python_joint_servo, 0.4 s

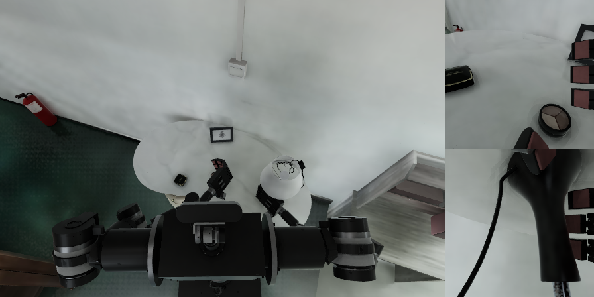R joints 105 -57 -149 -89 -89 14 56, 396 -344 38, 32 21 -93, 94 1 33, 61, tips -26 92 160, -14 155 181, -28 176 156, -26 195 128. L joints 51 100 158 57 41 -26 159, 485 30 64, 18 -27 -95, -98 -6 -17, 79, tips -26 -97 158, -6 -178 185, -12 -203 162, -13 -219 132. Camera -117 -38 1552, 48 0 -88, -1 -100 -1
right.servo_j([1.824, -1.003, -2.596, -1.558, -1.556, 0.241, 0.986])
right.gripper.move(0.061)
right.move_thumb(-0.026, 0.092, 0.160)
right.move_index(-0.014, 0.155, 0.181)
right.move_middle(-0.028, 0.176, 0.156)
right.move_ring(-0.026, 0.195, 0.128)
left.servo_j([0.882, 1.746, 2.760, 1.000, 0.708, -0.459, 2.768])
left.gripper.move(0.079)
left.move_thumb(-0.026, -0.097, 0.158)
left.move_index(-0.006, -0.178, 0.185)
left.move_middle(-0.012, -0.203, 0.162)
left.move_ring(-0.013, -0.219, 0.132)

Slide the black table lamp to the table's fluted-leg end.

right.servo_j([1.831, -0.967, -2.622, -1.549, -1.649, 0.275, 1.098])
right.move_thumb(-0.026, 0.091, 0.161)
right.move_ring(-0.026, 0.196, 0.128)
left.servo_j([0.894, 1.747, 2.736, 0.996, 0.716, -0.444, 2.786])
left.move_index(-0.007, -0.177, 0.185)
left.move_ring(-0.013, -0.219, 0.131)
